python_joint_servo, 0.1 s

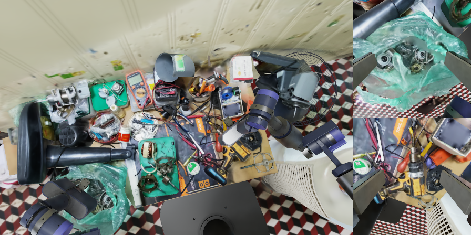R joints 150 -79 -115 -81 39 130 28, 466 -164 219, 0 0 -100, 34 -94 0, 73. L joints 47 69 -80 -111 -46 143 3, 430 440 269, 2 -4 -100, -78 -62 1, 90. Camera 461 77 1141, 14 -5 -99, -31 -95 0
right.servo_j([2.624, -1.381, -2.008, -1.416, 0.681, 2.269, 0.484])
right.gripper.move(0.073)
left.servo_j([0.815, 1.210, -1.398, -1.936, -0.797, 2.488, 0.058])
left.gripper.move(0.090)

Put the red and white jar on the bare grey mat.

right.servo_j([2.622, -1.383, -2.009, -1.414, 0.681, 2.269, 0.484])
left.servo_j([0.765, 1.183, -1.337, -1.947, -0.862, 2.455, 0.124])
left.gripper.move(0.089)
